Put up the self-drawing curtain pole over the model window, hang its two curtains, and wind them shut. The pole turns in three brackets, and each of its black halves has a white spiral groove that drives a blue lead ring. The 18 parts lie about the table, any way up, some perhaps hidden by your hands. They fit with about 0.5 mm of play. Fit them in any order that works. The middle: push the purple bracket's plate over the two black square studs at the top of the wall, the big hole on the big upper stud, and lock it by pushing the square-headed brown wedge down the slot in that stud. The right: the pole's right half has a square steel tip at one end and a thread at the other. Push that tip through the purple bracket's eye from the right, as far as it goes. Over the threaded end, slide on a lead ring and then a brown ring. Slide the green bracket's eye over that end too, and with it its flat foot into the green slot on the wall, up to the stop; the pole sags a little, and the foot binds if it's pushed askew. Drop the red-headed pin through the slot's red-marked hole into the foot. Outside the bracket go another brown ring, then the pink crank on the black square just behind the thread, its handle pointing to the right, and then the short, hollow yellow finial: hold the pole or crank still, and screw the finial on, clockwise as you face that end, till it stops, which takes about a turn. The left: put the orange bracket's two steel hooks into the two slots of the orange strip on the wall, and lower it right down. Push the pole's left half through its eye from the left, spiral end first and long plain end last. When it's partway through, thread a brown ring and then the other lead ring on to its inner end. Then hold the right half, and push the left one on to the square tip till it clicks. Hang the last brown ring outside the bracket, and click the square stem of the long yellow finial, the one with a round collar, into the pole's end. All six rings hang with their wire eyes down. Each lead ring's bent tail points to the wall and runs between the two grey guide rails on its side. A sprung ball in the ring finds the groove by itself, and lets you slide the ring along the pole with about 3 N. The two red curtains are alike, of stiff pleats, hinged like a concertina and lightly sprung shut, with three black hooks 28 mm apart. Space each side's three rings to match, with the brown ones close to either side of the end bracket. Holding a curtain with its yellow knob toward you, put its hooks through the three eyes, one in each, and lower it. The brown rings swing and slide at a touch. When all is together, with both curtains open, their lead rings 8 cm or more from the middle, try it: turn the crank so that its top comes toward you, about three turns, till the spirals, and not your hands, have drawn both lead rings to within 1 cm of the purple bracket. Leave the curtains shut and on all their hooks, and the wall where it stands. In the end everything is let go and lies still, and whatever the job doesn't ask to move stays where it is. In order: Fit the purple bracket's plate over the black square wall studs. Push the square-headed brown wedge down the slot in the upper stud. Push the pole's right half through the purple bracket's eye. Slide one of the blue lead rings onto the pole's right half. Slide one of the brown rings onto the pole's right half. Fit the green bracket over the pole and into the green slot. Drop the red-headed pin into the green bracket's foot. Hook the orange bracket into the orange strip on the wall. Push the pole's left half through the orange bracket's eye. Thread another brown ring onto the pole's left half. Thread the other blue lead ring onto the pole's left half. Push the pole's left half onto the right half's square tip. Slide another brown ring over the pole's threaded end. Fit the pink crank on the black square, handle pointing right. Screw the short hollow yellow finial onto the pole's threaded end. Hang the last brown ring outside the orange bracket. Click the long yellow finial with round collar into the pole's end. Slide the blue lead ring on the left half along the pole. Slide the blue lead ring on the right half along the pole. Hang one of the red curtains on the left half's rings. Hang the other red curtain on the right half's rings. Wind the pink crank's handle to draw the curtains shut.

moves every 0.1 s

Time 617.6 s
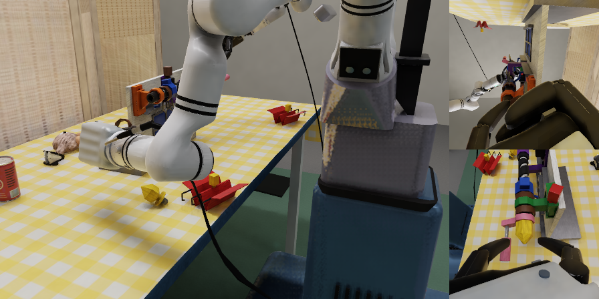C521 R492537543479570432408509537037e585451568 L448556444528492596404504529033e498498384

L514486512517502495490
L514485512517502495490
L514485512517503495490
L514485511517503495490
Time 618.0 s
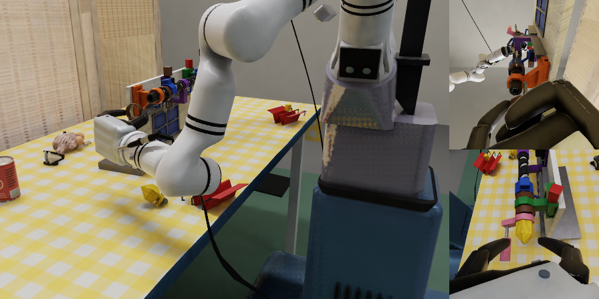C521 R492537543479570432408509537037e585451568 L453549449530467589406504533033e502505385

L514486511517502495490
L511491510511501496490
L508497509505501498490
L504498507503501499490
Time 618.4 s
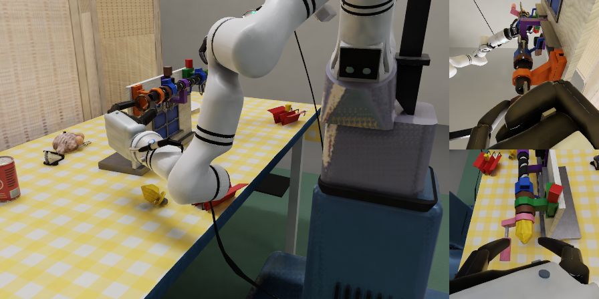C521 R492537543479570432408509537037e585451568 L457546453530454583407503535033e504509387

L504498507503500499490
L504497506503500500490
L504497506503500499490
L502498505
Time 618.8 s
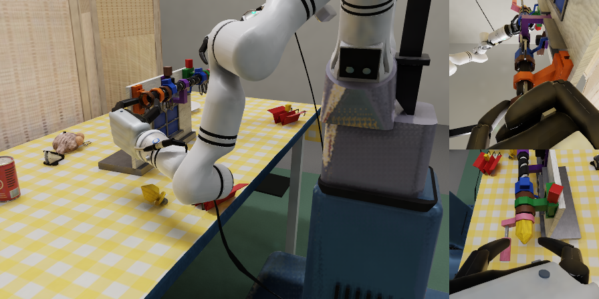C521 R492537543479570432408509537037e585451568 L459545455530451582407503536033e504510388

L501499502
hold
hold
hold
L500500499500501500490
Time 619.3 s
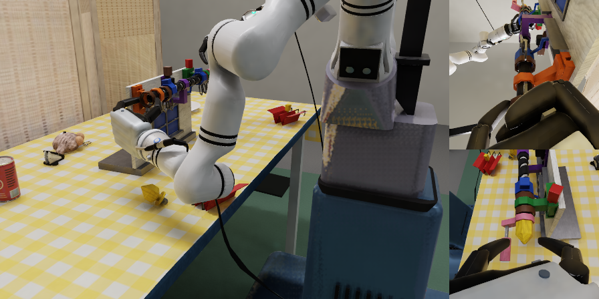C521 R492537543479570432408509537037e585451568 L459544455530450581407503536033e504510389

L501500499500502500490
L503500502
L504501504
L503500505
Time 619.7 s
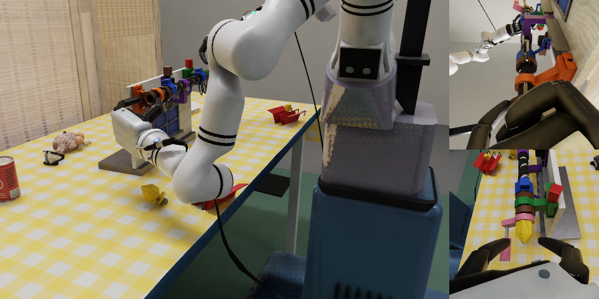C521 R492537543479570432408509537037e585451568 L460544456531450581407503537033e504510389

L502500505
L502500505
L502500505
L501500503
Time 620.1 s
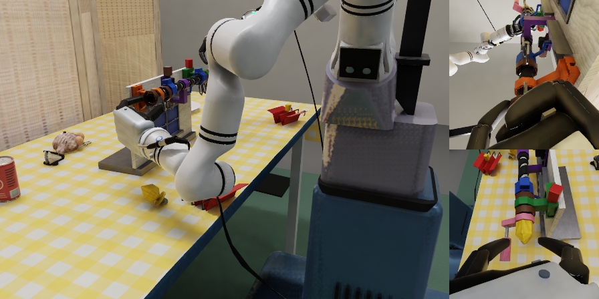C521 R492537543479570432408509537037e585451568 L460544458531450581407503537033e504509390

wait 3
L501500502
L502500503
L502500503
L502500503
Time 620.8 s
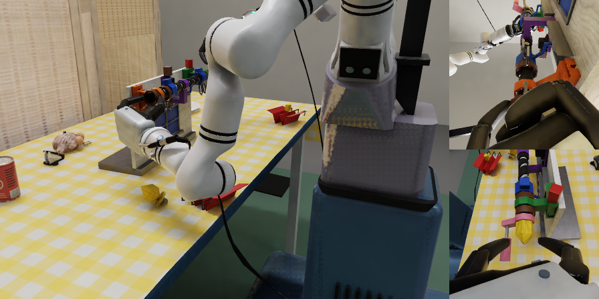C521 R492537543479570432408509537037e585451568 L461544458531450581407503537033e503509390

L501500502
L501500501
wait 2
L501500500500500500514
L500500499500500500507
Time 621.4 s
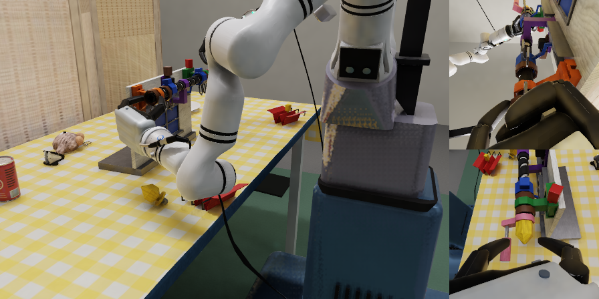C521 R492537543479570432408509537037e585451568 L461544459531450581407503537033e503509390

L500501499500500500519
L500501498500500500516
L500501498500500500510
L500501498500500500505
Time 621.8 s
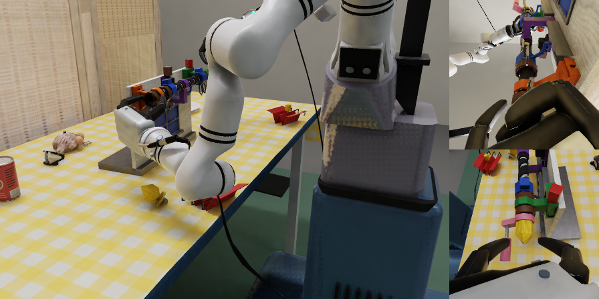C521 R492537543479570432408509537037e585451568 L460544458531450581407503537042e504509390

L498502494
L496502488
L496503486
L496503487
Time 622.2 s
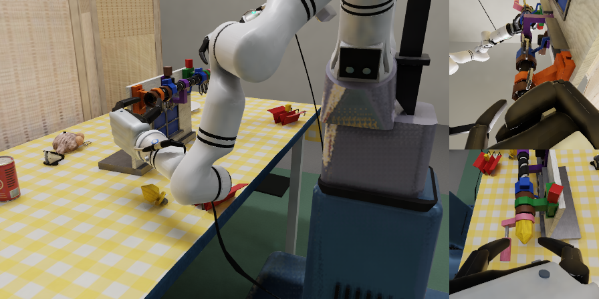C521 R492537543479570432408509537037e585451568 L459545454531450581407503537043e505510389

L497503490
L498502492
L499502493
L498502492
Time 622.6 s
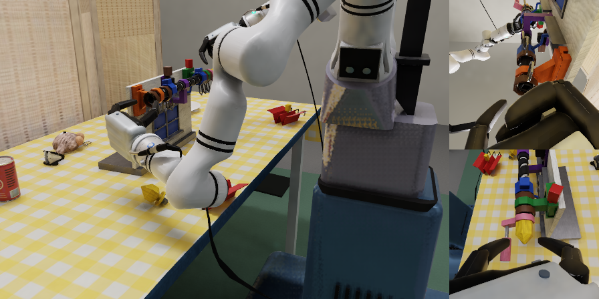C521 R492537543479570432408509537037e585451568 L458545451531450581407503537043e506512388

L498502492
L498502493
L500501496
hold
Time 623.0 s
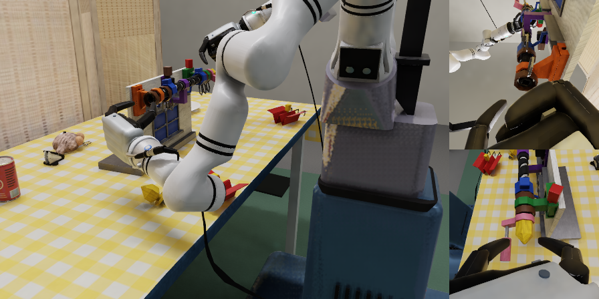C521 R492537543479570432408509537037e585451568 L457545449531450581407503537043e507513387

hold
hold
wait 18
L502503499494502505500
L504505498489503511500
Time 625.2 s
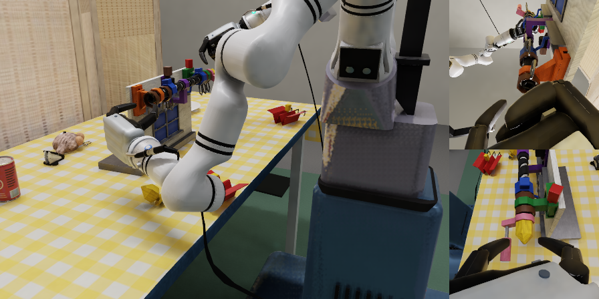C521 R492537543479570432408509537038e585451568 L458547448535457583408500539043e507512386

L503504497487503513500
L504504498487504513500
L503504497488504513500
L503505497488504513500
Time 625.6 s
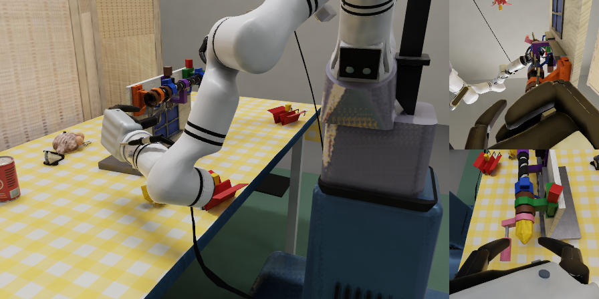C521 R492537543479570432408509537038e585451568 L460549447545482587411490544043e504507384

L503506497488504513500
L503505496488504513500
L503506496488504513500
L503506496488504513500
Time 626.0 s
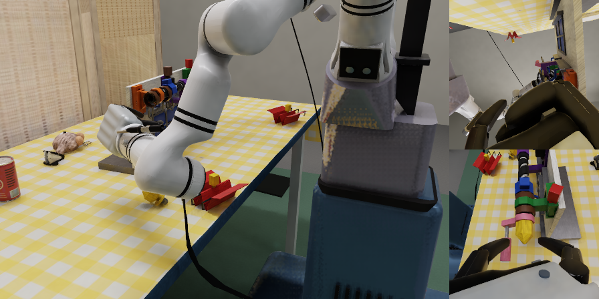C521 R492537543479570432408509537038e585451568 L461553445551508586417481552043e501502383

L503506496488505513500
L502506496489505513500
L501507496489505513496
L502508496488505513500
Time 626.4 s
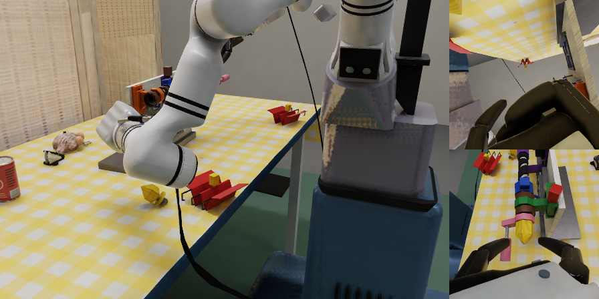C521 R492537543479570432408509537038e585451568 L462556443553533578425474561043e499497383

L502508495488505513500
L502508495489504513500
L502509495489505513500
L502508495489505512500
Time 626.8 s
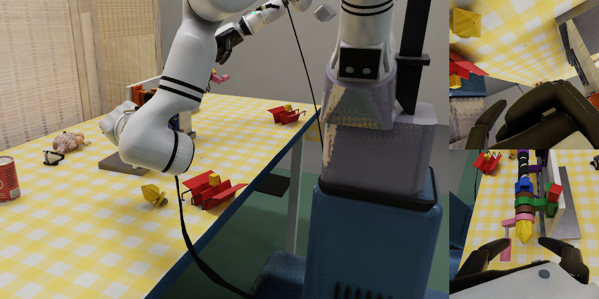C521 R492537543479570432408509537038e585451568 L463560441548557567436471571043e496492383

L501509494488505513500
L501509494488505513500
L501509494489505513500
L501509494489505513500
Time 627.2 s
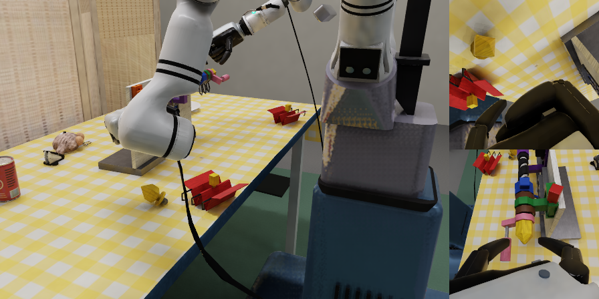C521 R492537543479570432408509537038e585451568 L464564438538576552448472580043e494486384

L501509494489505513500
L501509494489506512500
L502509493489506512500
L501509493489505513500
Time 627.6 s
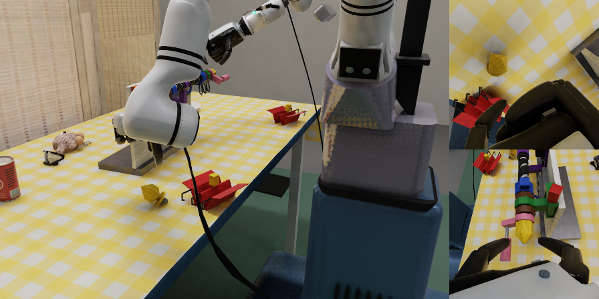C521 R492537543479570432408509537038e585451568 L464568435525590535460476589043e492482386

L502509493489505513500
L501509493489505512500
L501509493489505512500
L500509493489505513500
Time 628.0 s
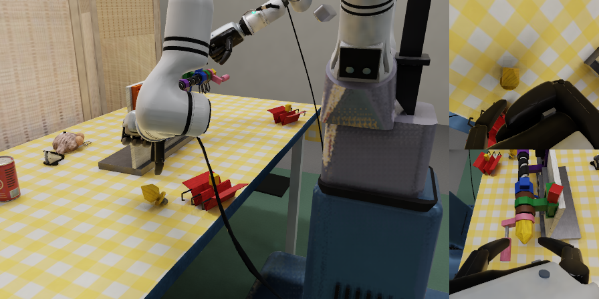C521 R492537543479570432408509537038e585451568 L465572431507598518472485595043e491478387

L501505497493503507500
L501504497494502505500
L499504495493503508500
L500505495493503507500
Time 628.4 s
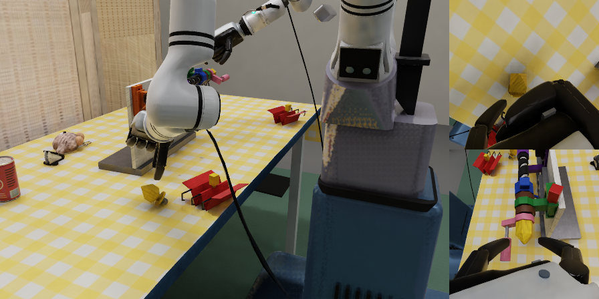C521 R492537543479570432408509537038e585451568 L465574430497600508479492597043e491477389

L500505496493503507500
L500505496493504508500
L501505495493504508500
L500504497495502505500
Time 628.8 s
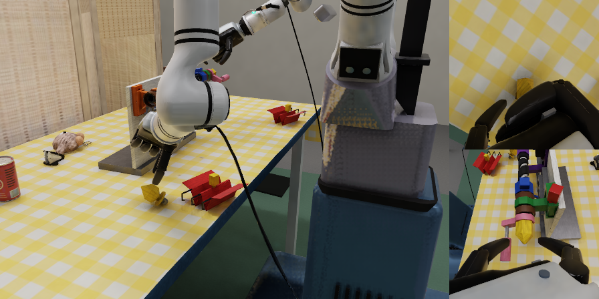C521 R492537543479570432408509537038e585451568 L466576428485599499485499599043e490476390

L500502499
hold
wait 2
L498508500500499500500
L497516500500498500500
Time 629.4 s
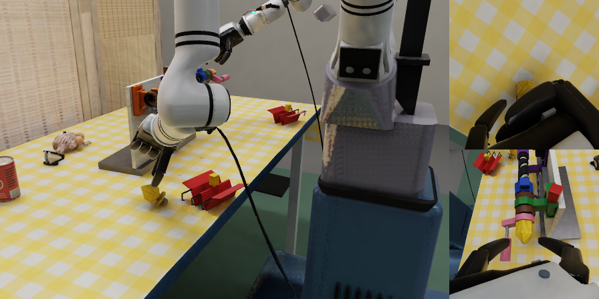C521 R492537543479570432408509537038e585451568 L465578427484599498484500599043e490477390

L498520500
L499519500500498499500
L499515500
L500512500
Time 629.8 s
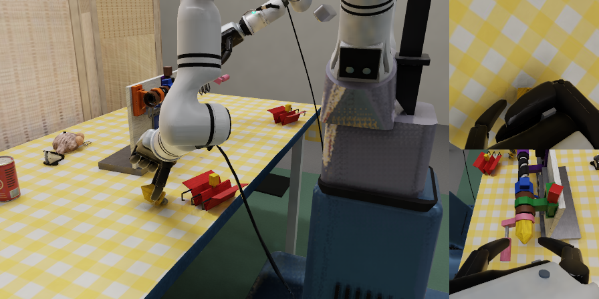C521 R492537543479570432408509537038e585451568 L464585427485599497482500598043e491483390

L499508500500499500488
L500505500500499500488
L500502501501500500468
L500501501500500500472
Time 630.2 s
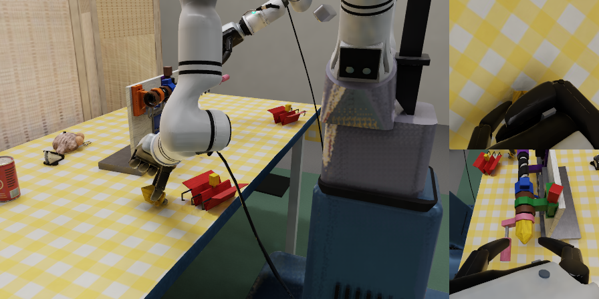C521 R492537543479570432408509537038e585451568 L464586427484599497482500598025e492485390

L500501501500500500481
L500501501500500499481
L500501500500500499481
L501497500
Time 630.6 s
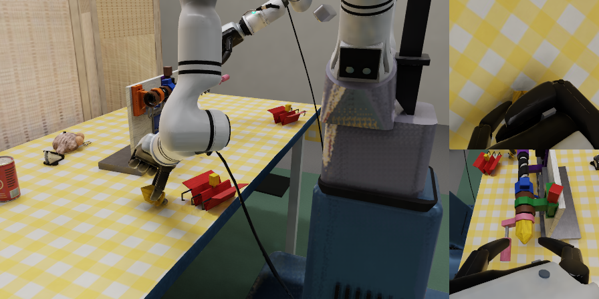C521 R492537543479570432408509537038e585451568 L464586427485599497481500598025e492484390

L501494500
L500486501
L499479501
L499475501
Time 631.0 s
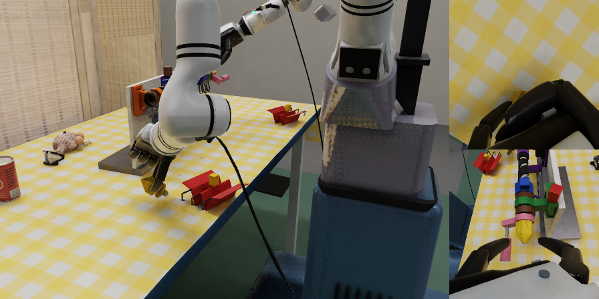C521 R492537543479570432408509537038e585451568 L464580427486599497481500598025e491479390

L499475501
L499485501
L499494501
hold
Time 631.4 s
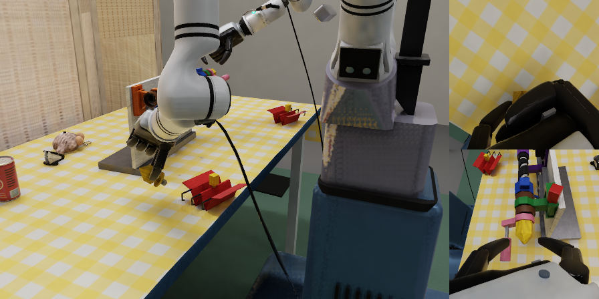C521 R492537543479570432408509537038e585451568 L464575427485599497481500598025e490474390

hold
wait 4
L498493505505495499490
L496486510510489498490
L494482511513486497490
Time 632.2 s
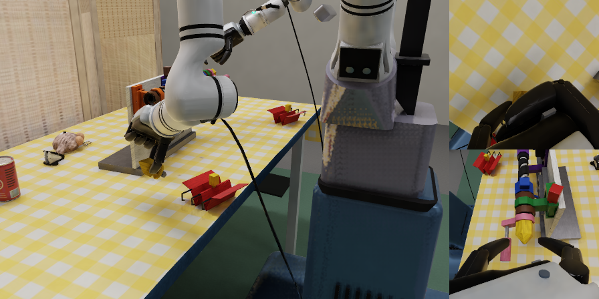C521 R492537543479570432408509537038e585451568 L463572430487599505472492596025e490474389

L494482510513487496490
L494483510512487496490
L494483510512487497490
L495482510513486497490
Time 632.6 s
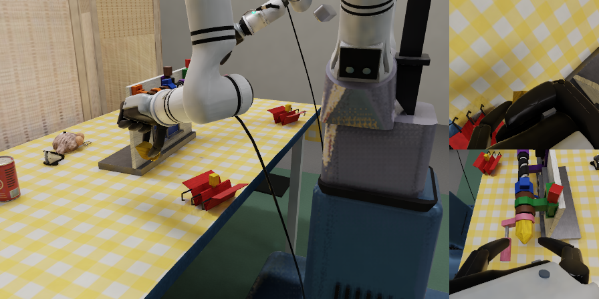C521 R492537543479570432408509537038e585451568 L461564435490597520455477586025e491474386

L494482509513486496490
L494482509512487496490
L494482509512487496490
L495482509513487496490
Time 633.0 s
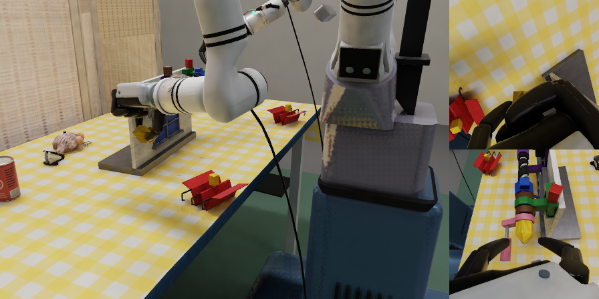C521 R492537543479570432408509537038e585451568 L459557439490593535439466571025e492474384

L495482509513487496490
L495482509513487496490
L496482509513487496490
L496482508513487496490
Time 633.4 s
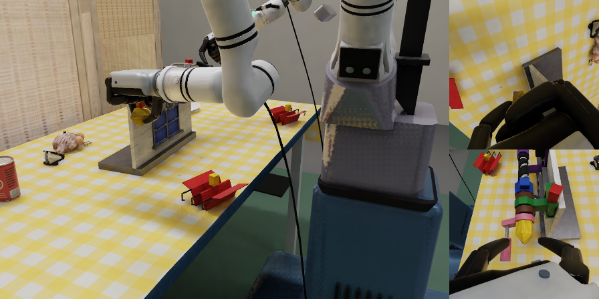C521 R492537543479570432408509537038e585451568 L457549443487586550425458552025e493476383

L496482508513487495490e503506493
L498489507508492497490e503505495
L501495506504496498490
L502499506502498499490
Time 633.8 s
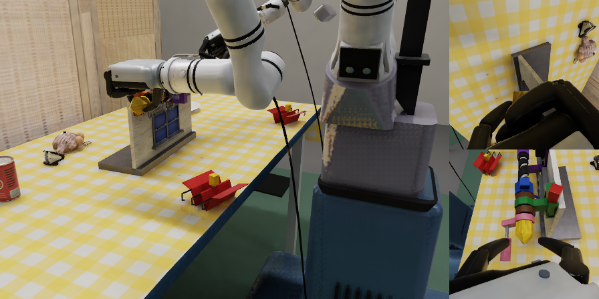C521 R492537543479570432408509537038e585451568 L456544446484581557419457540025e493478382

L501498507502498499490
L501498507502498499490
L501498506502498499490
L501499504
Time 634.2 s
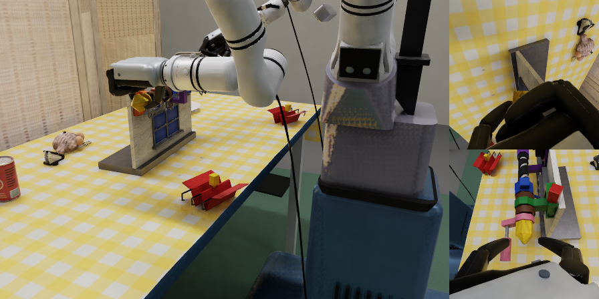C521 R492537543479570432408509537038e585451568 L456544448484580558418457537025e493479383

hold
hold
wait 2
R504498495504494500500
R508497490509487500500
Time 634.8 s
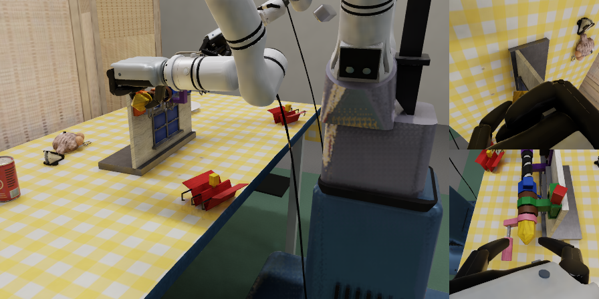C521 R493536542483573434405507532038e586450568 L456544448484580558418457537025e493479383

R509496487511484501500
R509496487510484501500
R509497486510484500500
R508499487511484500500
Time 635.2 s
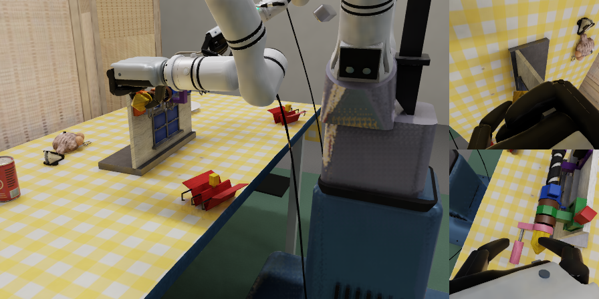C521 R497535536497582443401503510038e588449568 L456544448484580558418457537025e493479383

R507500486510484501500
R506500485510484501500
R505503485510484501500
R504504484510484501500
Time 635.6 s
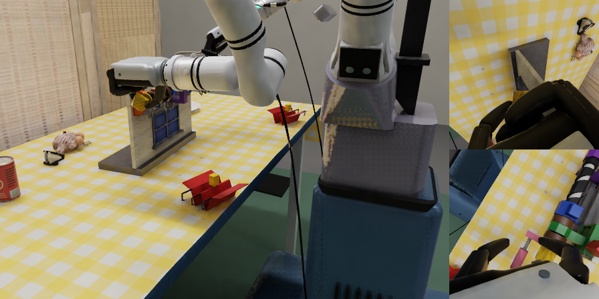C521 R499536531507590457401502487038e588449568 L456544448484580558418457537025e493479383

R502506484510484500500
R501507484510484500500
R499507484510484501500
R499506484510484501500
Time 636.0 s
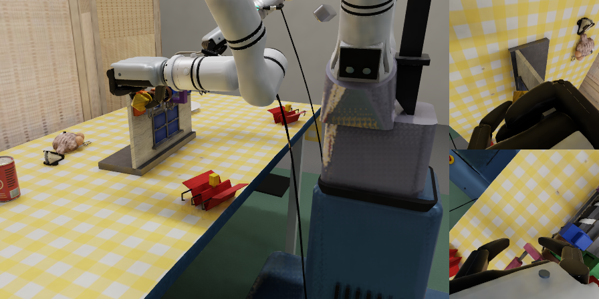C521 R500539524515595474406505465038e584450568 L456544448484580558418457537025e493479383

R497505484510484500500
R497505485510484500500
R497504485510484501500
R497503485510484501500
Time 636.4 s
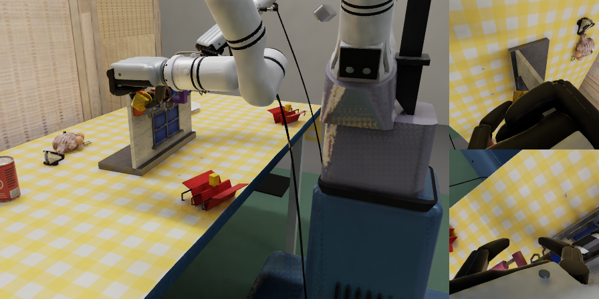C521 R498541519518598493417511446038e578451567 L456544448484580558418457537025e493479383

R496502486510484501500
R495501486510484501500
R496501487510484501500
R496501488511484502500
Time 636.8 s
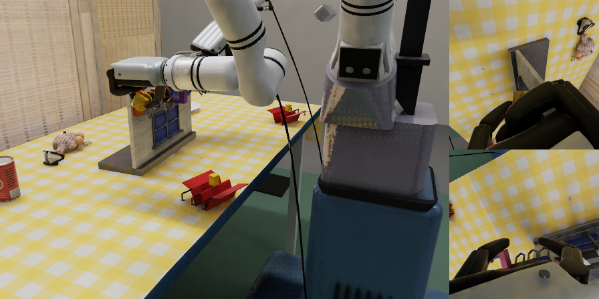C521 R496541514515598512431519430038e572453565 L456544448484580558418457537025e493479383

R496501489511485502500
R497501490511485501500
R498502491511485501500
R497501491511485501500
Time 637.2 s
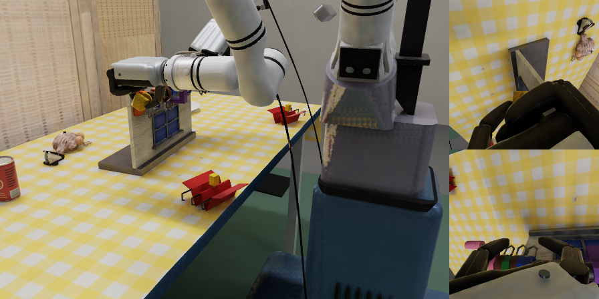C521 R495541510508595531447530421038e566452562 L456544448484580558418457537025e493479383

R497501492511485501500
R497501492511485501500
R497502493511485501500
R497501493512485501500
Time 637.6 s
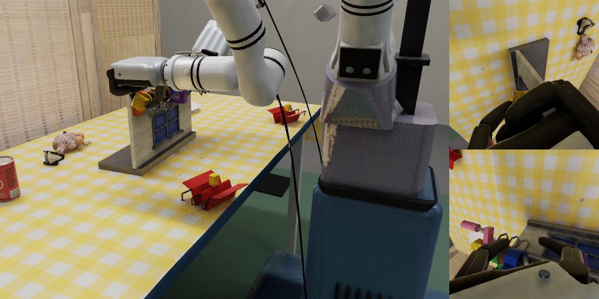C521 R494542507498588547465543417038e559452558 L456544448484580558418457537025e493479383

R498501494512486501496
R498502495512485501500e487503490
R498503497512485501500e487505490
R497501495511485501500
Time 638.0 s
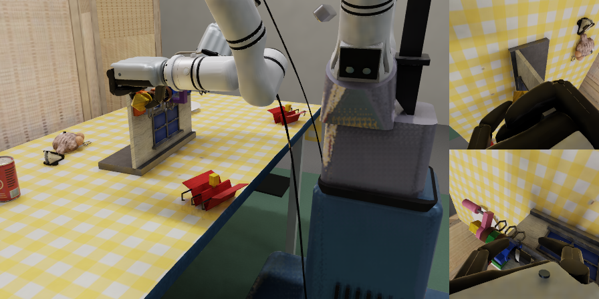C521 R492542506484579560482557420038e554452553 L456544448484580558418457537025e493479383

R497500495511485500500
R497501496512486500500
R498501495512486500500
R498501497512485500500
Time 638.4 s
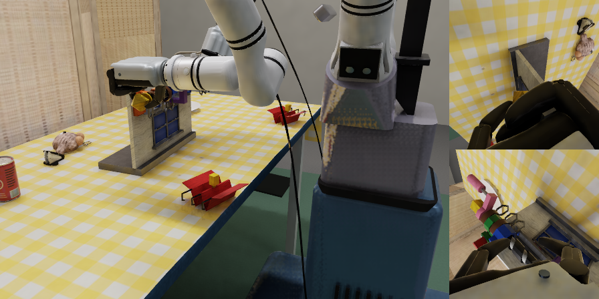C521 R491542504470568567498570429038e548451547 L456544448484580558418457537025e493479383

R498501498512486500500
R498501498512486500500
R497501497512485500500
R497500497512486500500
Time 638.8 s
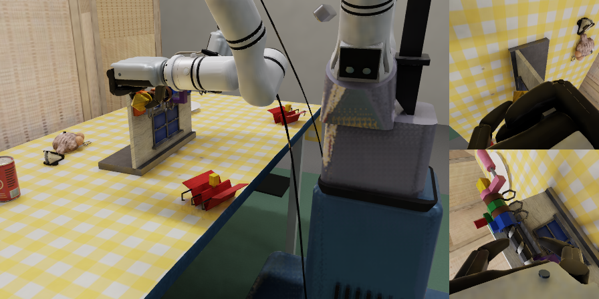C521 R489542503454556570511581443038e544451540 L456544448484580558418457537025e493479383

R497500497512486500500
R497500498512485500500
R497500498512485499500
R497500498512486499500
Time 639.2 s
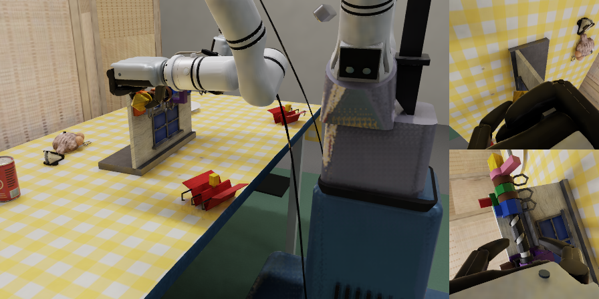C521 R488541501439544566522589461038e541450533 L456544448484580558418457537025e493479383

R497500497512486500500
R497500498512486500500
R497500497512486499500
R496499497513486499500
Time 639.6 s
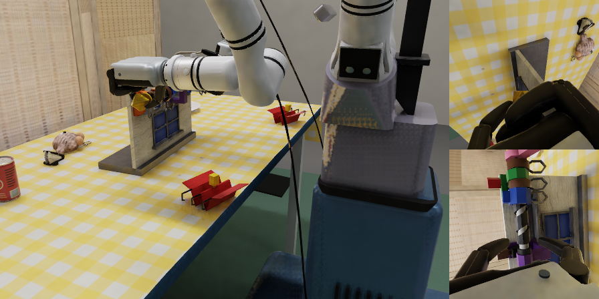C521 R486541500426533559529594483038e538450527 L456544448484580558418457537025e493479383

R498500499508492500500
R500501501502498500500
hold
hold
